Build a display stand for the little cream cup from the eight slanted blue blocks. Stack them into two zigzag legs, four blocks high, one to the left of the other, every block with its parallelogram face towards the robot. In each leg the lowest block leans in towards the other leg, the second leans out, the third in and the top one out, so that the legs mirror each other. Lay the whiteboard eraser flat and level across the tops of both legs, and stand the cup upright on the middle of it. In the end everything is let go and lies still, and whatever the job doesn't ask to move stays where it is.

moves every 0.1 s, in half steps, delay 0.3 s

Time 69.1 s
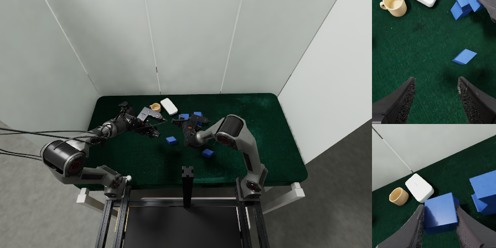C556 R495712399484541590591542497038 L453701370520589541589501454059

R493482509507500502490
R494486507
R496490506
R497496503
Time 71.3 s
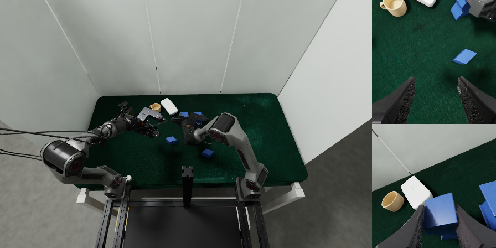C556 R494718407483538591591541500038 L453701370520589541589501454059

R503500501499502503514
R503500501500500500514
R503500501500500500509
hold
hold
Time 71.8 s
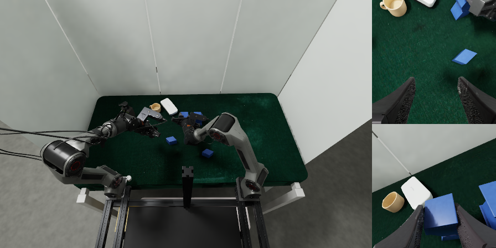C556 R494718407483538591591542500045 L453701370520589541589501454059

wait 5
R503496486 L506500504492490496500
R505490473 L513500506485480493500
R508482448 L525502510469462486500
R512474429 L532506512457448482500
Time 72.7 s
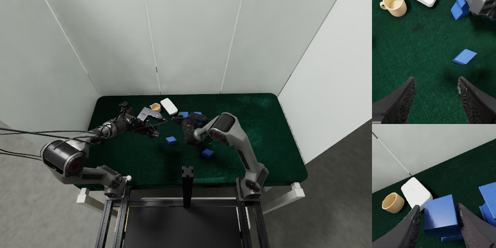C556 R495718407483537591591542500050 L453701370520589541589501454059

R516468424495500504511 L543514512446434480500
R521466424491500505511 L547518510437424479500
R528468432480498514505 L548526510432420483500
R534476436468494523500 L548530510429418486500
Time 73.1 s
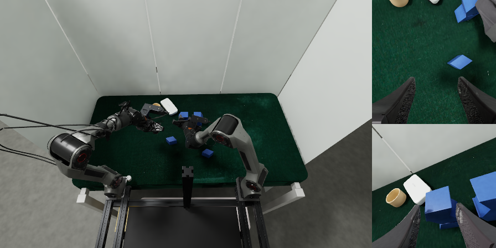C556 R496715400482538591591542500053 L457701373519593532596490473059

R539484439451492535500 L546538509429422492500
R547490442441492541500 L543542507430424496500
R547492444437492543500 L539546502438434500500
R549494443434494541500 L536546499445444501500
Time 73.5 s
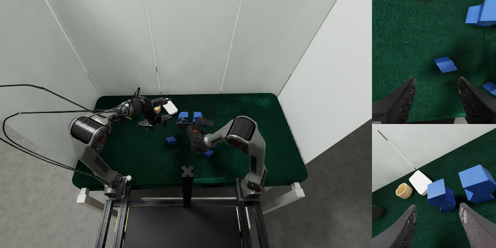C556 R500707389477545586586550497060 L465705376519598506596481520059

R549500441434496535500 L528546496458460501500
R548504440434498529500 L521544494470472500500
R547508438433500521500 L512528493483484500500
R548510435432500517500 L507514495489490500500
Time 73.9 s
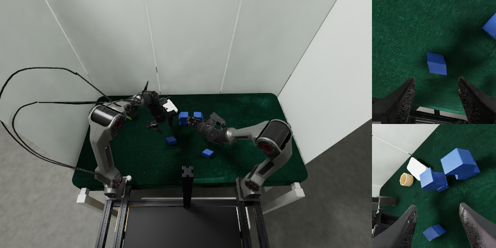C556 R509704382462562568571567478060 L471713378520596483583492556059

R552510438429504509500 L506504498493494498500
R549508441427502504500 L506502498496496500500
R546510440422502497500 L504500499496496500500
R549516437417502490500 L504500499496496500500
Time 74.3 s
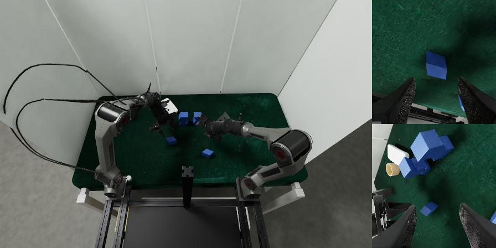C556 R519704374455578543562563452060 L472717377521595477578498562059

R545530436420500485500
R539538439421498482500
R527548445434498484500
R516554451446498486500
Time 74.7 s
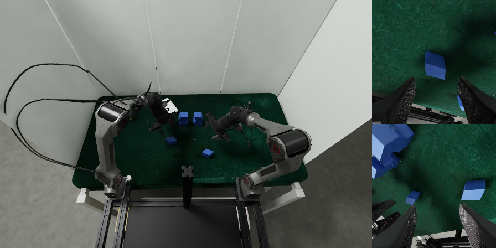C556 R527706367457590511561537430060 L473717377522595477577498563059

R505550462464498490500
R498542473477498496500
R495524481487498499500
R495512487492498501500
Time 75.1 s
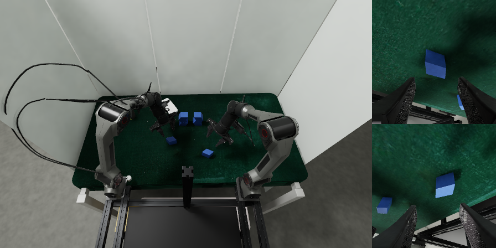C556 R532714360466592481563507423060 L473717377522594475577499564059

R495506487494500500500
R495504487
R495504487
R495504487494498502500
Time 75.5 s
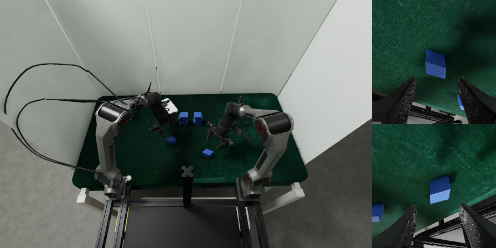C556 R532718359467591476563502422060 L473717377522594475577499564059

R496504489
R497502491
R497500493
R498498494
R499498496
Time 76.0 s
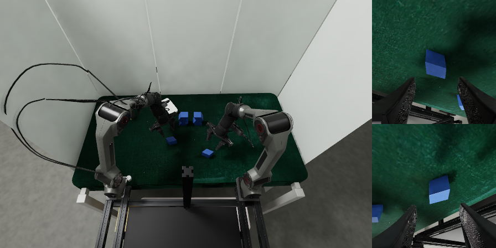C556 R532718358467591475563501422060 L473717377522594475577499564059

hold
hold
hold
hold
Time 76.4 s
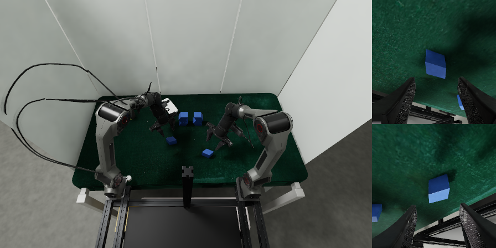C556 R532718358467591474563501422060 L473717377522594475577499564059

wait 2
L504520494
L511540490499498498500
L514562486
L515572484499496498500
L515566484
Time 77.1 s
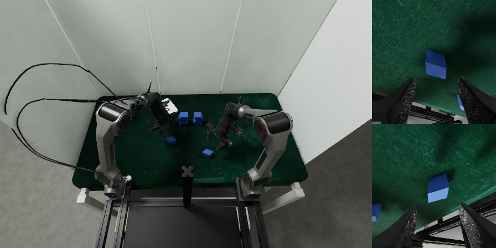C556 R532718357467591473563500423060 L473718377522594475577499564059

L514554486
L513542489502504499493
L511534490502504499493
L507522491
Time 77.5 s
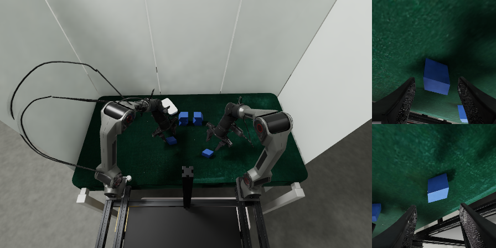C556 R532718357467591473563500423060 L475728375523594474574500567059

L504512492
L502508493
L502506493
L502506493
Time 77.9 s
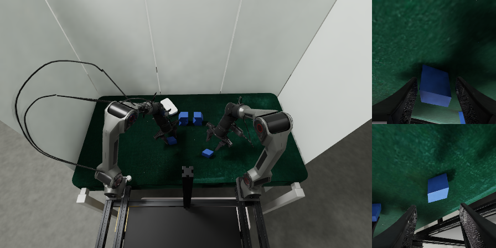C556 R532718357467591473563500423060 L476733374524594475574500567053

L502506493
L502504495500504500474
L501502497500502500474
L501502497500502500487
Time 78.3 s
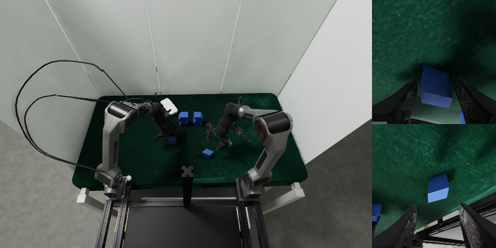C556 R532718357467591473563500423060 L476733374524594475574499567053

L500500500500500500490
L500500500500500500490
L500500500500500500490
L500482500
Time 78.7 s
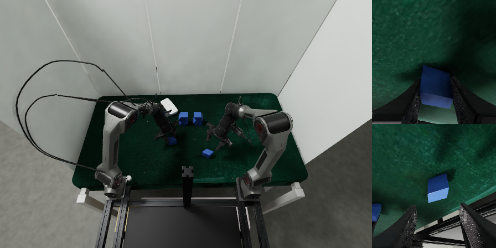C556 R532718357467591473563500423060 L476734373523594475575499566038

L500462500
L503436503509500495490
L505414509519498489490
L509412518536498482490
L513420525547498478490
L522430537561498475490
L527432543571500474490
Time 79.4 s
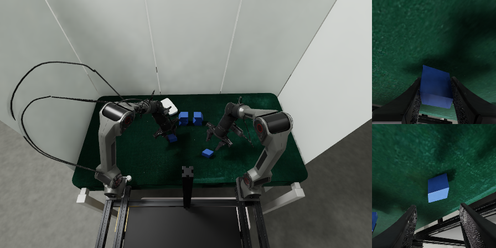C556 R532718357467591474563500423060 L477725374527594480575492565038

L528434547578502480490
L529434549582502485490
L528436552582502491490
L526438552582500497490
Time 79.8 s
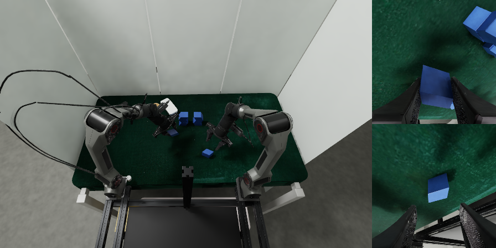C556 R532718357467591474563500423060 L480715377539592510573463558038

L526442552579500507490
L525444550579498511490
L521448550576494521490
L521456550574490526490
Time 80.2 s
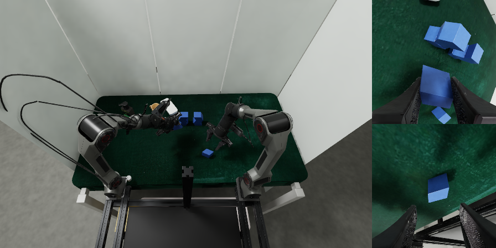C556 R532718357467591474563500423060 L485708383543578546572440534038

L517466547570488534490
L518468549569484536490
L518472549561484533490
L517476545553484527490
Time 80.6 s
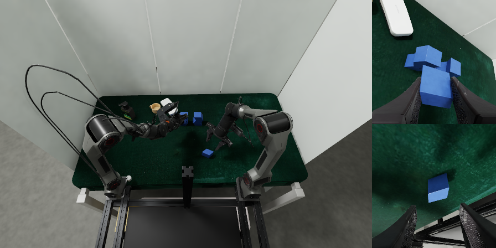C556 R532718357467591474563500423060 L490703390534558574580440510038

L510486539536486517490
L508494533525490510490
L504492522516494503490
L503486514510498498490
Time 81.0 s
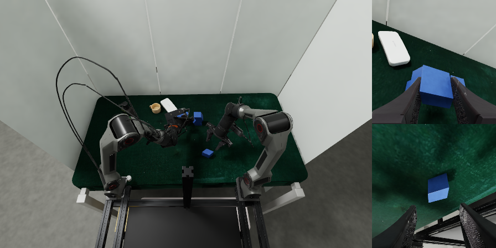C556 R532718357467591474563500423060 L492703396519538591590456499038

L506480511507500497490
L507480508507500495490
L507480508507500495490
L507480508507500495490
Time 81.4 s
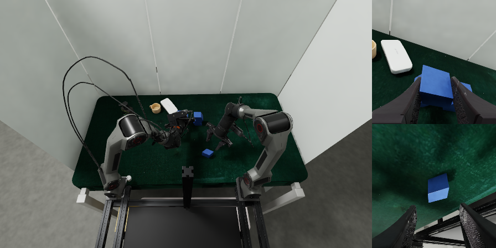C556 R532718357467591474563500423060 L492704398515533593592461500038

L507484506505500496490
L506488504
L503494503
L501496502
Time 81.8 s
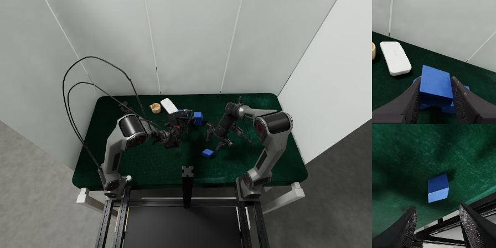C556 R532718357467591474563500423060 L493703399515531594592460499038

hold
hold
hold
R495520493 L500506517
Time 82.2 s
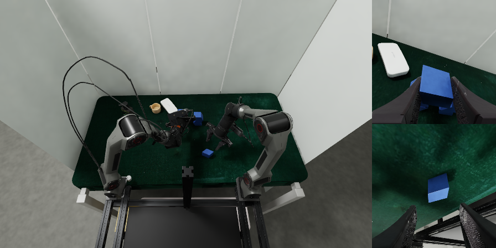C556 R532718357467591474563500423060 L493702399515530594591459498038

R489542487499502498500 L499512532
R485562482 L499522539
R486574480499504498500 L499532537
R488566485 L500538523
R490556489 L501538515
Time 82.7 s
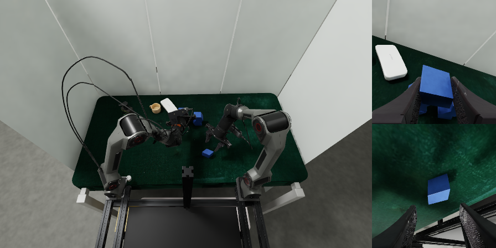C556 R530721356467590473563500422060 L494702402515529595591458498038

R493542492502502499492 L500532506
R497536493502500499492 L499526503
R500524494 L497518503
R502514495 L497512503
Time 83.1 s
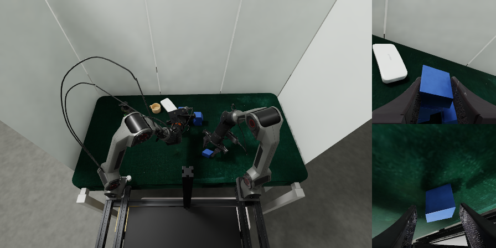C556 R528731354467590472562499422059 L494706406515529594591459498038

R503508497 L495506504
R505508496 L495504504
R505508496 L497504503
R505508496 L496504501
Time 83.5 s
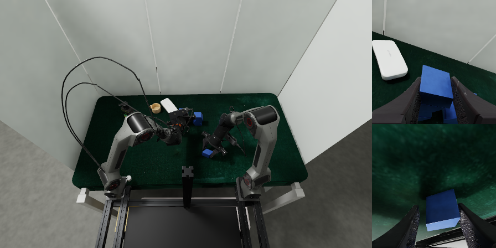C556 R527734353467590473562499422053 L494709406516530594591459498038

R505506496502502499475 L496504501498500501523
R503504497502500499475 L496504501498500501523
R502500499500500500487 L498504501498500501515
R502500499500500500490 L499504498
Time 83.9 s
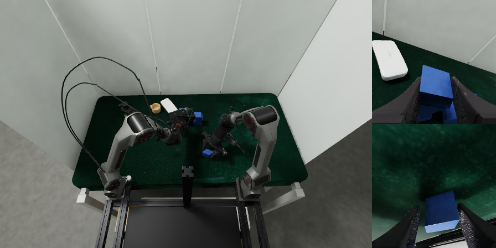C556 R527734353467590473562499422047 L494709406516530594591459498041

R502500499500500500490 L501504497
R502500499500500500491 L501504497
L501504497
L501504497
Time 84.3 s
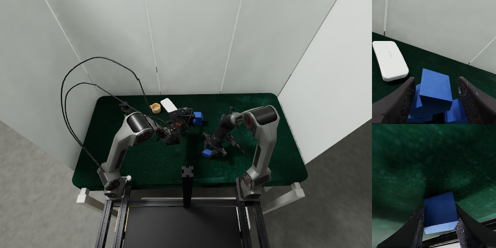C556 R527735353467590473562500421038 L493709407515530594591459498059

L499504498
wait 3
R500480500 L495490491
R500460500 L490480485
R495432510514500503490 L479460473
R492414520528498507490 L473444467
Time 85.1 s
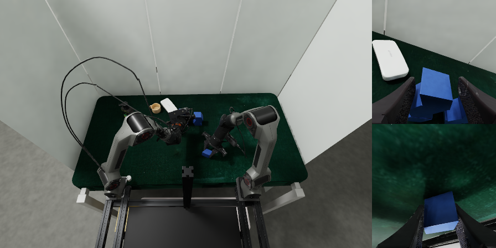C556 R527734353467590473562500422038 L493709406516531594591459498059

R486414537548496510490 L471430462499500496526
R485420546564494512490 L468422461495502493526
R482430562577494512490 L470414481487510477514
R481434575585492511490 L473412502478516463500
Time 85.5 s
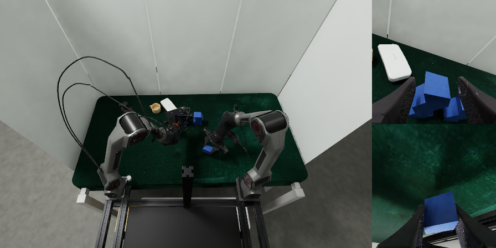C556 R527725355465592483562510422038 L490703403516531594591458498065

R476434584588490506490 L477418525471520457500
R475432588590490501490 L483424534469522458500
R473432595589490493490 L491436538467522469500
R474434597589492486490 L494442541466520478500
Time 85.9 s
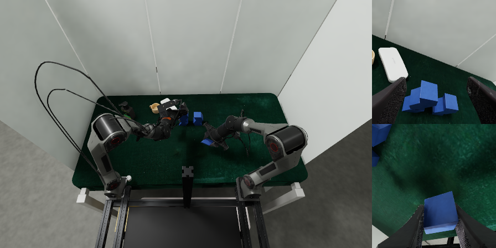C556 R525715363460590518565542436038 L485689401526535590584445498085

R472436598588494478490 L492460541463516492500
R476444596584496469490 L489474540461512504500
R482456596576502459490 L487496539458508518500
R482460594573506456490 L484518542455500527500
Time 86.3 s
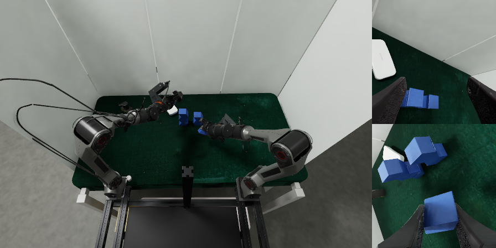C556 R521707376460573555571563467038 L483680408542546578573431502085

R479466587564506459490 L479540542456494538500
R481472580554508467490 L479552540458488543500
R484482561537506480490 L478562538464480547500
R486490548526504490490 L477566536468474550500
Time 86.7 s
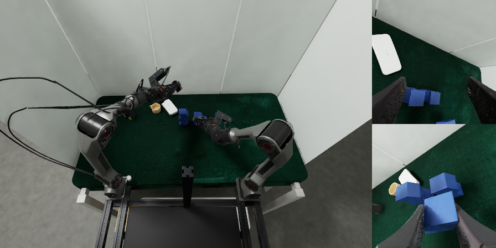C556 R518704390475554580585552492038 L482678415539567563579440514085

R488488530516502498490 L479580536475468554500
R486484520511500502490 L480590537480464556500
R487478516508500505490 L479602536488464549500
R486478514508500505490 L478608534494466543500
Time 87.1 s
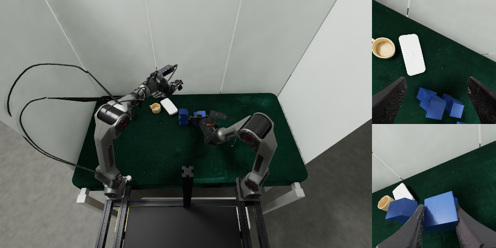C556 R518705398484542589592540497038 L478689423512586550589468533085

R486478514508500505490 L483596528500476528500
R486478514508500505490 L488580524502486516500
R489482510506500504490 L494552517505492507500
R494490507 L499532515504496500500
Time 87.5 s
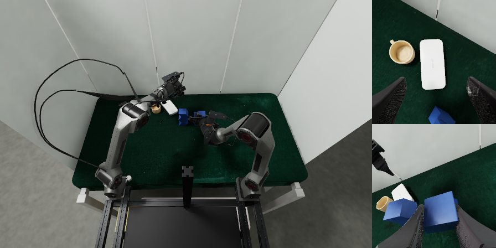C556 R517705398484541590592540498038 L474707428479588542586496551085

R496496501 L504512511
L505502507
L506498504
L505498502
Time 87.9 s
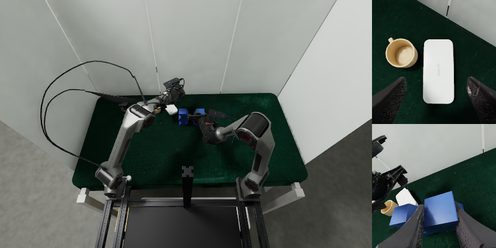C556 R516703400484538591591541499038 L473718430472587541583501556085

L503498503
L503498503
L503498503
hold
hold
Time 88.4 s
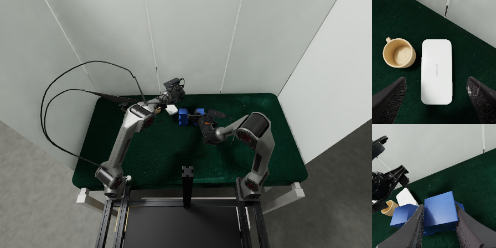C556 R516702400483538591591542499038 L473718431473587542583500556085

hold
R502510516 L498520507
R504520533 L496540512
R505530537501498502490 L493560515501502502500
R507532536 L488568519
R503530525 L484560519
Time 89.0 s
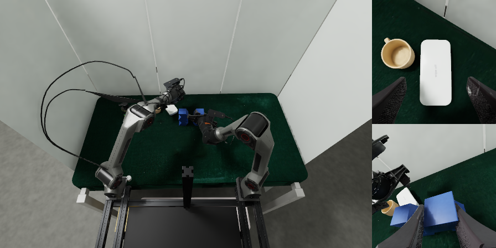C556 R515703401483538591591541499038 L473719431473586542583499555085

R502526516 L483552517
R502520510 L486538514500498500489
R505516507 L490526514502498499489
R504510505 L493512511502500499494
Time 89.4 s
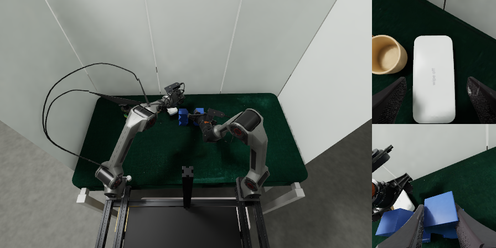C556 R516709405482538591591542500038 L472730434473586543584500554085

R503504503 L495502508
R505504502 L496496506
R504504500 L495496504
R504504500 L495496504
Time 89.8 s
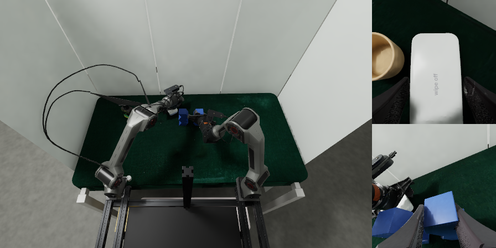C556 R516711406482537591591542501038 L471734435472586543584500554075

R504504500 L495496504
R504504500498500501524 L495496504500498500477
R503504501498500501524 L497496503500498500476
R502504499497500499515 L500498500500500500488
R501504497 L499500498500500500492
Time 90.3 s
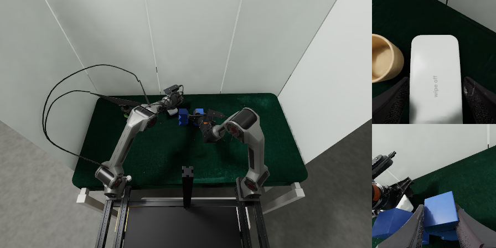C556 R516711406482537591591542501041 L471734435473586543584500554069

R499504498 L499500498500500500492
R499504498 L499500498500500500492
hold
hold
